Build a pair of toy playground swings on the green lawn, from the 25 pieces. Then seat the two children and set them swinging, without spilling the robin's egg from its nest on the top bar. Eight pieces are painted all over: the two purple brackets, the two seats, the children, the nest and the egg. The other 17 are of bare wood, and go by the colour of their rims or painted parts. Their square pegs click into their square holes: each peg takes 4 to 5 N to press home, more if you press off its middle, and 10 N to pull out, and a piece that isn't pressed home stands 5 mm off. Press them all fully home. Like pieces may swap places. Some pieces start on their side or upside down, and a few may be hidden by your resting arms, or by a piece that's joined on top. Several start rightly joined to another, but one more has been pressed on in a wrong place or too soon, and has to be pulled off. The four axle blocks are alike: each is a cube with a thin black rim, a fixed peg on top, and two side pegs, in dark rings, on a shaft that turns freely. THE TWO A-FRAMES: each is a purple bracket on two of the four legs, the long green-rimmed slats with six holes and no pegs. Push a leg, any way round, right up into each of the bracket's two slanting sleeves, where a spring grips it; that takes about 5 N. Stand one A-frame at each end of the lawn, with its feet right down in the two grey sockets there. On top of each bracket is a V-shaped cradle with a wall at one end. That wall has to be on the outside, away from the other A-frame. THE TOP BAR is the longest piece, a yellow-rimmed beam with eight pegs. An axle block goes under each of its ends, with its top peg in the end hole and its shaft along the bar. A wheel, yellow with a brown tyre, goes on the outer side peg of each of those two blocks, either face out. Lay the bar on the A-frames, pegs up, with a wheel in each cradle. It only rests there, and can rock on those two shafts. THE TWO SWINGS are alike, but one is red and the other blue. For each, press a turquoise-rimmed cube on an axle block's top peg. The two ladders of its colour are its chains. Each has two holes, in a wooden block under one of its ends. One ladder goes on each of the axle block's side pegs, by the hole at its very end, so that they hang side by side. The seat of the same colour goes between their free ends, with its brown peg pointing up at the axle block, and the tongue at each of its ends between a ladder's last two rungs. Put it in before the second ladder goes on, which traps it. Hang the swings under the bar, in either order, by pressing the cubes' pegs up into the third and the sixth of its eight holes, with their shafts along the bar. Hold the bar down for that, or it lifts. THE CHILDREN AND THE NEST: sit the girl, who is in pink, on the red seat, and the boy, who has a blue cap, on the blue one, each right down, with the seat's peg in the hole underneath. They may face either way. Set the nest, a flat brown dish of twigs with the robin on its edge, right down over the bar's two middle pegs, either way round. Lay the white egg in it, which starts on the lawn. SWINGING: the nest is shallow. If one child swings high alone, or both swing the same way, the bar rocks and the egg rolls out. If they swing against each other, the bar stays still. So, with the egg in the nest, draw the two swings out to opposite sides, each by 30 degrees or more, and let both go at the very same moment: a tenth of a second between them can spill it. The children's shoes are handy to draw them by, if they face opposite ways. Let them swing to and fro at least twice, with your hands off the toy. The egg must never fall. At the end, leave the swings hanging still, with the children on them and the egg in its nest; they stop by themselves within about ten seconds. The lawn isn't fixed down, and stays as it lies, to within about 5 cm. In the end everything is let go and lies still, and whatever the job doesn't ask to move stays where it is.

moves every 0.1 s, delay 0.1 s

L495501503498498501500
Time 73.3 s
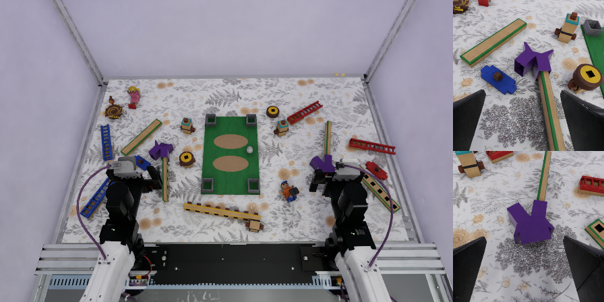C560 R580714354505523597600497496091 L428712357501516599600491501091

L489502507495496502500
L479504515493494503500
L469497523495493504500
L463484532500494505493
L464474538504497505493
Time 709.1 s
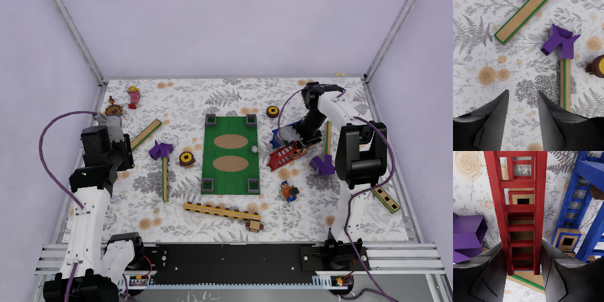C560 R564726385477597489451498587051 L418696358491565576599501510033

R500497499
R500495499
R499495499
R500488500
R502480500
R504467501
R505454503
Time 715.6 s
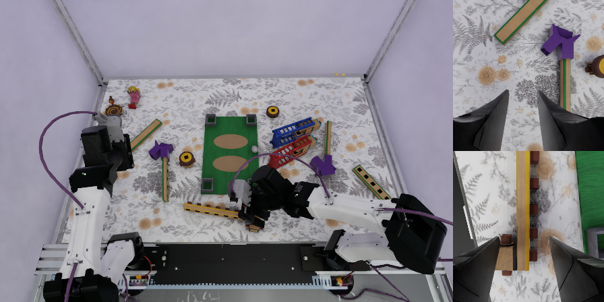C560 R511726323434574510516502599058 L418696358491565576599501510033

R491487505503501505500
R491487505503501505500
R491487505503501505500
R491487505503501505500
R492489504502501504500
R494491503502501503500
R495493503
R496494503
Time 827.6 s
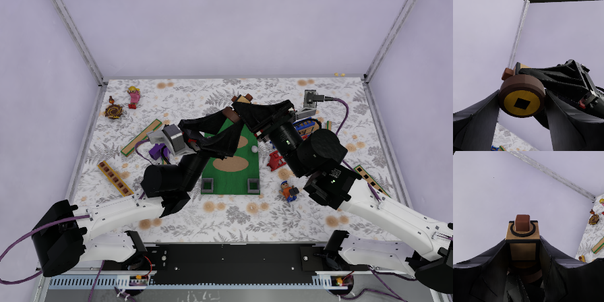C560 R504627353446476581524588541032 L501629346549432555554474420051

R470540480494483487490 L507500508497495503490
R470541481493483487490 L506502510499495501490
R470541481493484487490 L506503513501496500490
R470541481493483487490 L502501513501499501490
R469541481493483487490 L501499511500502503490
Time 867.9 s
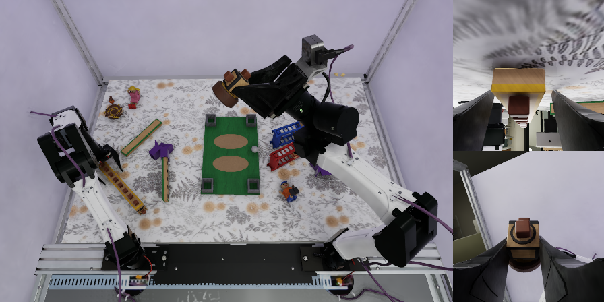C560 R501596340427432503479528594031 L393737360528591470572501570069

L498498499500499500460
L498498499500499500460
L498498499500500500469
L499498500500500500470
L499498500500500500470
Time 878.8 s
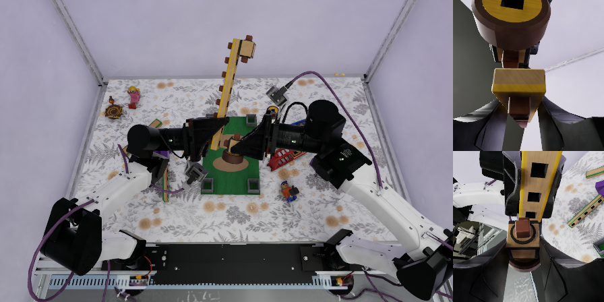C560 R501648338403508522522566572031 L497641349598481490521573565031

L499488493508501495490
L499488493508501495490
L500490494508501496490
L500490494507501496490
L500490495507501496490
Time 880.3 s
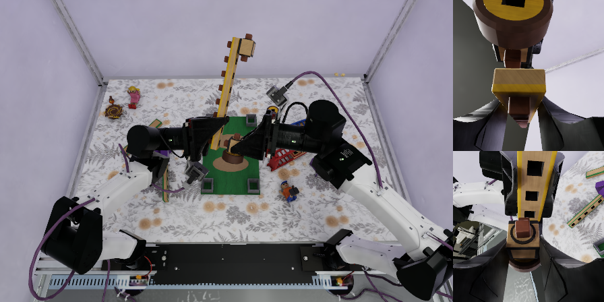C560 R501648338403508522522566572031 L497640349597480489522571567031

L499492494505500497490
L499492495505500497490
L499492495505500497490
L499492495505500497490
L499492495505500497490
L499492495505500497490
L499492495505500497490
L499492495505500497490
L499493496504500497490
L499494497503500498490
L499496499
L500498501
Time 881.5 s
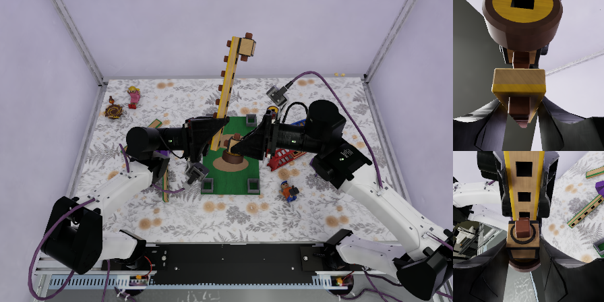C560 R501648338403508522522566572031 L497639347597479487524567570031

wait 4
R498500499
R497500498
R495501498499501500490
R494501500499503500490
R495501502498504500490
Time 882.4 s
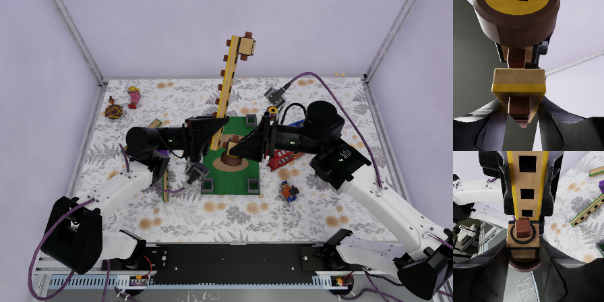C560 R499648336402508520521566573031 L497638347597479487524567570031

R496501505498504500490
R498501506498504500490
R499501506498504500490
R499501505498503500490
R499501505498503500490
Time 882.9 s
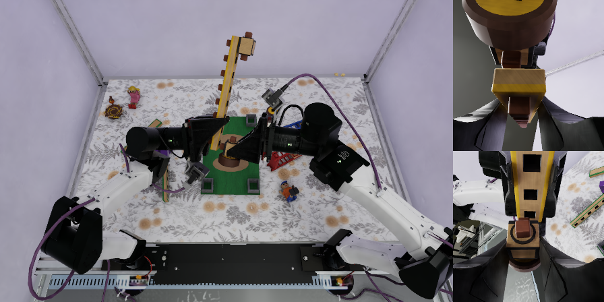C560 R498648336403508522522565573031 L497639347597479487524567570031

R499501505498503500490
R499501505498503500490
R500501505498503500490
R500501505498502500490
R500501505498502500490
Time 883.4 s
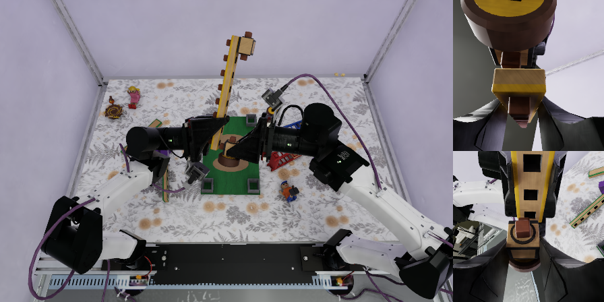C560 R498648336403508522522565572031 L497638347597478488524567570031

R500501504498502500490
R500501504498502500490
R500501505498502500490
R500501505498502500490
R500501504498502500490
R500501504498502501490
R500501505498502500490
R500501504498502500490
R500501504498502500490
R500501504498502500490
R500501504498502500490
R500501504498502500490
R500501504498502500490
R500501504
R500501503
R500501503
R500501502
R500501502
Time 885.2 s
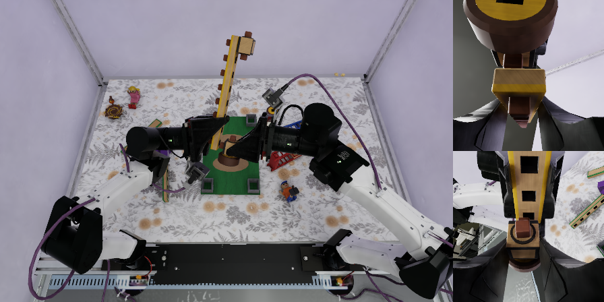C560 R498648337403508523523566571031 L497638347597478488524567570031

R499501502
R499501502
R499501502
R500501502
R500501502
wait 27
R500500501
R501500503500501500490
R502500504
R503500506499502499490
R502500506
R502500505
R502503503
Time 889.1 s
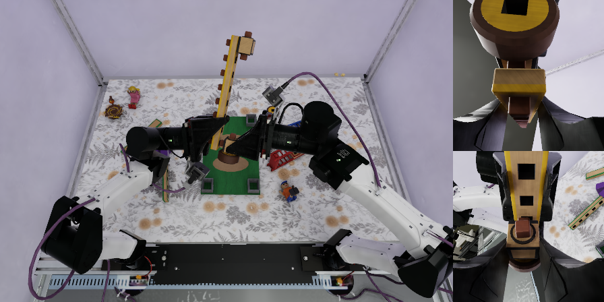C560 R498647338403508524524566571031 L497638347597478488524567570031

R502504502
R502504502
R502504502
R502504501
R502504502
R502504501
R501503501
R501503501
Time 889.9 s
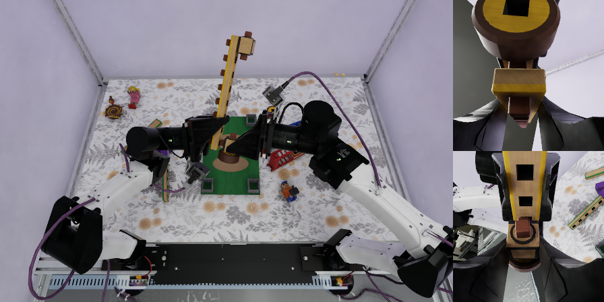C560 R498647338403509525524566571031 L497638347597478488524567570031

R501503501
R501503501
R501503501
R501502501
R501502501
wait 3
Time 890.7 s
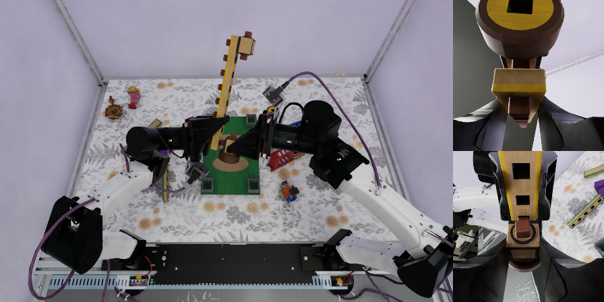C560 R499648339404510525525567570032 L497638347597478488524567570031

R498503501 L501503502
R497505501499499499490 L502505504499500500490
R495507502 L502507506498500501490
R496506501 L502505504
R497503500 L500502501
R498502499
R497502499 L501501500
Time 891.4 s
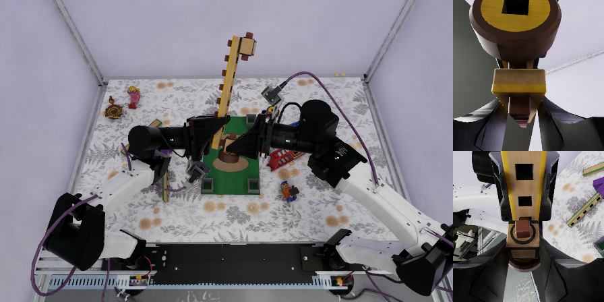C560 R498649339404511525526567569032 L497640349597479488523568569031

R497502499 L501501499
R497502500 L501501499
R497503500 L501502499
R496503500 L502502498
R496502500 L502502498499501500490
R496503500 L502502498
R497503501 L502502498
R497503500 L500501500
R497503500 L498501502500499500490
R497502500 L498501502
R497502500 L499501502
R497502500 L499501502
R497502499 L498501502
R497503500 L499501502
R497503500 L499501502
R497502500 L499501502
R497502500 L498501502
R497503500 L499501502
R497503500 L499501502
R500502502500500501490 L498500502
R503502505501501501490 L497500502
R503501506501502502490 L499500499500500500490
R502500506502502502490 L501501496500502501490
R501502503501501501490 L501500495501502500490
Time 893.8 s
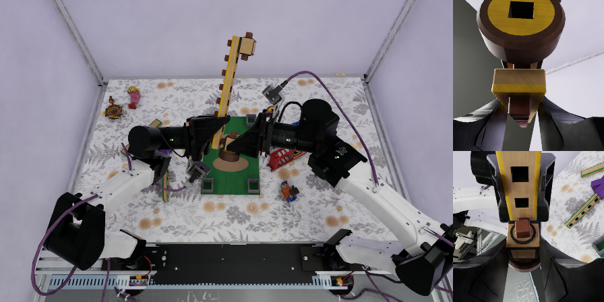C560 R499649341404510527526567569032 L497640349597479488523568570031

R500506502 L499499496
R500508502499501499490 L499497496
R500510503 L499497496501501500490
R501509503 L499499496
R501507504499502500490 L500499496
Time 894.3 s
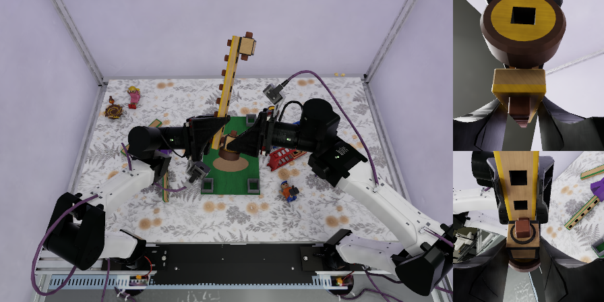C560 R499648341404510527526567569032 L497640349597478488524567570031

R501506504 L500500495501502501490
R501504504500502500490 L500501494
R501506504 L500500495
R500507503 L499499495
R499509500499500499490 L499499496501501500490
R498509497498499499490 L499498498
R498509497 L499498498
R497507496499498500490 L500500499500500501490
R497504495 L500502500498500501490
R498504494500498501490 L499503503
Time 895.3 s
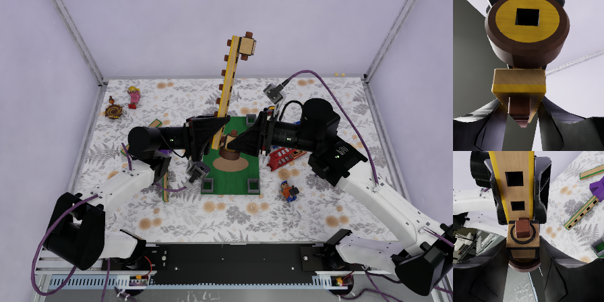C560 R499648341404510527526567569032 L497639348597478487524567571031

R498503494500497501490 L498504505497499501490
R499503495 L499504505497499501490
R500503496500498501490 L499504504
R500503496 L500504503
R499503496 L499504504
R499503495 L499504504
R499503495 L499504504
R499503495 L499504504
R499503495 L499504504
R499503496 L499504504
R499503496 L500504503
R500503497 L500504503
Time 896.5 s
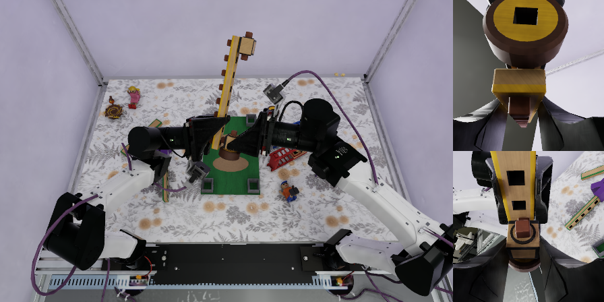C560 R499648341404509526526567570032 L497639348597478487524567571031

R500503497 L499504504
R500503497 L499504504
R500503497 L499504504
R500503497 L500504503
R500503497 L499503504
R500503497 L499504504
R500503497 L499504504
R500503497 L499504504
R500503497 L499504504
R500503497 L499504504
R500503497 L500504503
R500503497 L500504503
R500503497 L499504504
R500501498 L499504504
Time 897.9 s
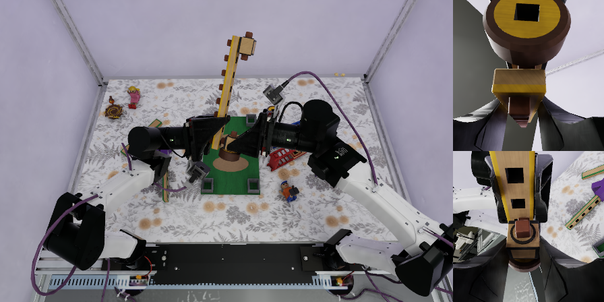C560 R499649341404509526525567570032 L497639348597478488524567571031

L499504504
L499504503
L499504504
L499504504
L499504504
R499497495 L499505505497499501490
R497495492502499500490 L499505507497498502490
R496497491 L499505507496498501490
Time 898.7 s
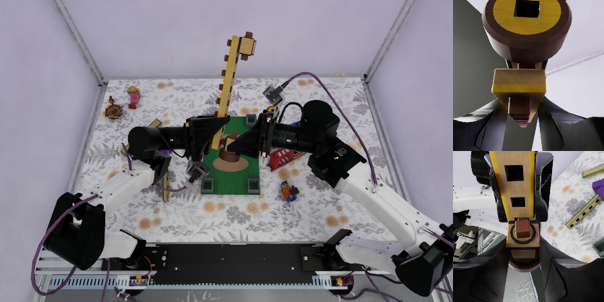C560 R498649339403509525524567570032 L497639348597478488524567570031

R497499494501498499490 L499505508496498501490
R498499498501500500490 L499505507497498501490
R499498501 L499506506497498501490
R500496502502501500490 L499507506497499502490
R500494502 L499508506496499502490
R500495500 L499507507496498502490
R499497500501500500490 L499506508496498501490
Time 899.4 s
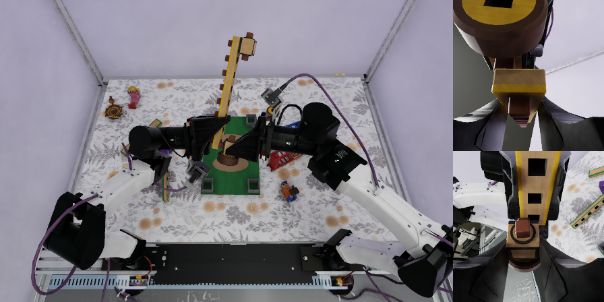C560 R498648337403508523522567571032 L497640349597479488523568569031

R499498499 L498505508497497501490
R499499498500499500490 L498503508497497500490
R500497500501500500490 L498504507498498501490
R501496502 L498505506498498501490
R501496504502502501490 L500505502498500501490
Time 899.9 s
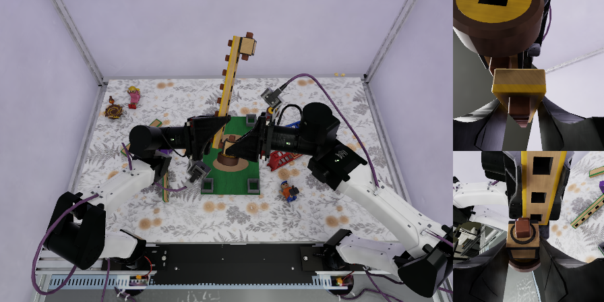C560 R498648337403508522522567571032 L498641350597479489523569569031

R501495506502503501490 L501505500498501501490
R501498507501503500490 L500503498499501501490
R501502508500504499490 L500501498500501501490
R501502507500503499490 L499501498
R501503507500503498490 L499500497
R501504509500504498490 L499499496501501500490
R501504508500504498490 L497499499501500500490
R502504507500503498490 L495498501501499500490
R502504507499503498490 L495498501
R502504507500503498490 L496498500
R501504507499503498490 L496498499
R501504507499503498490 L496499500
R501504507500503498490 L497499499
R501504507500503498490 L497498499
R501504507500503498490 L497499500
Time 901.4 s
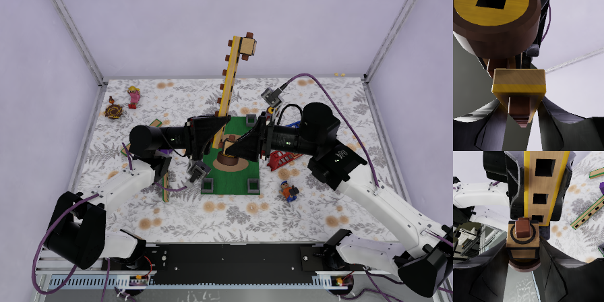C560 R498648337403507522522567571032 L498641350597479489523569569031

R501504507500503498490 L497499500
R501504507500503498490 L497499500
R501504507500503498490 L497499500
R501504506500503498490 L497499500
R501503505 L497499499
R501502503 L497499499
R500501502 L498499498
L499499498
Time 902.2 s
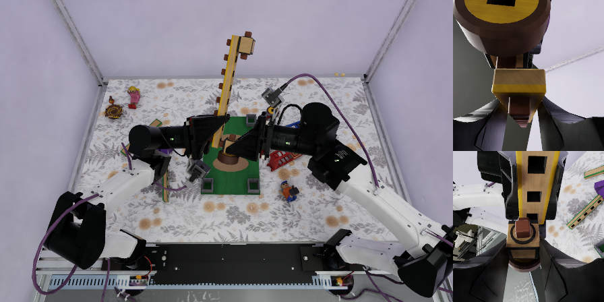C560 R498649339404509525525566571032 L497640350597479490522569569031

L499499497
L499500497
L499499497
L499499497
L499500498
R500498500 L499500498
R501497499 L499499497
R500497499 L499500498
R500497499 L499500498
R500497499 L499500498
R500497499 L499500498
R501497500500495501490 L499500498
R501498501499492501490 L499500498
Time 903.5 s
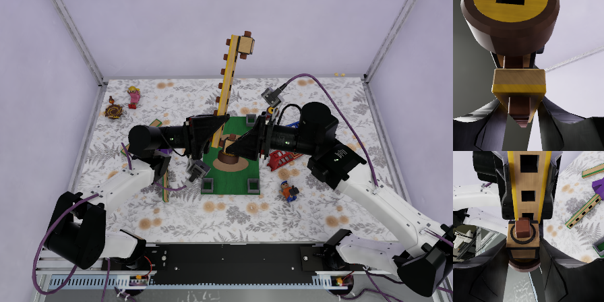C560 R498650340404510526526566570032 L497640350597478490523568569031

R502498501499488500490 L500500498
R501496497500485501490 L500500497
R501493494500482501490 L500500498
R501494492500481502490
R499494490500484502490
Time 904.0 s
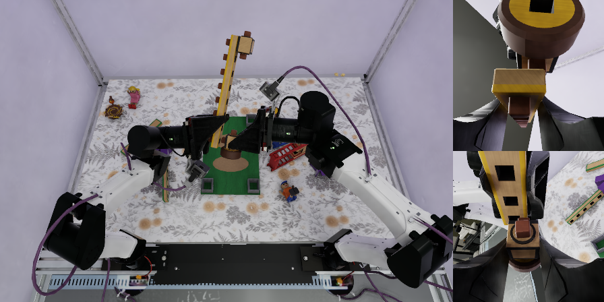C560 R499651344402511515518569570032 L497640350597479489523568569031

R497495487501488501490
R495493488502492502490 L502501497
R495492491503495502490 L504502496500502501490
R495494494502496501490 L504502495
R495495495502497501490 L505503496
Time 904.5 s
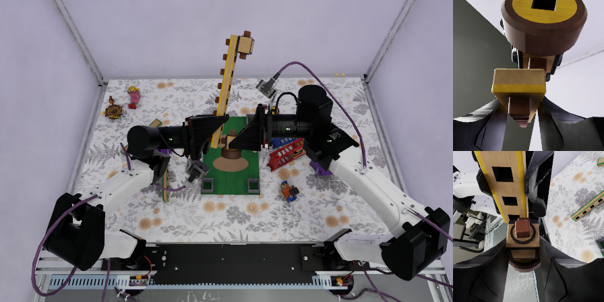C560 R499651343401511509514569571032 L497640349597479489523568570031

R496494499502498501490 L505503496
R498495501502499501490 L504503495500502501490
R498495503 L504503495
R499495505502500501490 L505503495500503501490
R498496505 L505504494500503501490
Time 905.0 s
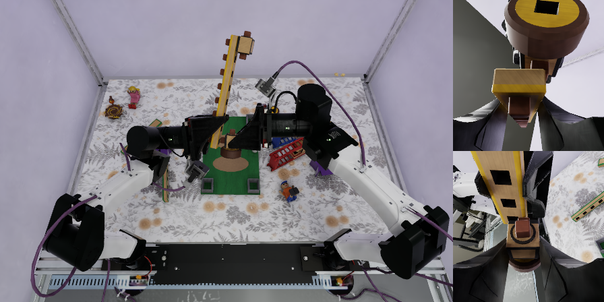C560 R498651343401511507513569571032 L496639349597479489523567570031

R498496507502501501490 L505504494500503501490
R498496508502502501490 L505504493500504501490
R498496509503503501490 L505504492500504502490
R497496508503503501490 L505504492500504502490
R496497507503503501490 L505504492500504502490
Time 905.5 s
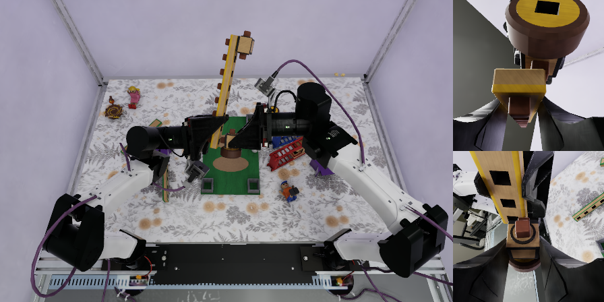C560 R498651343401511506512569571032 L496639349597479489523567570031

R496497507503503501490 L505504492500504502490
R496497508503503501490 L505504492500504502490
R495497506503502501490 L505504494500503502490
R494496505502502501490 L504505496
R494496503502501501490 L503504498499502501490
R495496501502500501490 L502504500499501501490
R496496501 L502504501
R496495499502499501490 L502504502499500501490
R496495499 L502504502
R496495500 L502504502
R496495500 L502504502
R497495499 L503504501
R497495499 L503504501
R497495499 L503504501
R497495499 L502504501
R497495499 L502504501
R497496499 L503504501
R497496499 L503504501
R498496499 L503504501
R498496499 L503504501
R498496499 L503504501
R498496499 L503504501
R498496499 L503504501
R498496499 L503504501
R502498499501500501490 L501502501
R507501499500500500490 L500500500500500500490
R508500499
R507501499
R504499494
R503497491500499501490
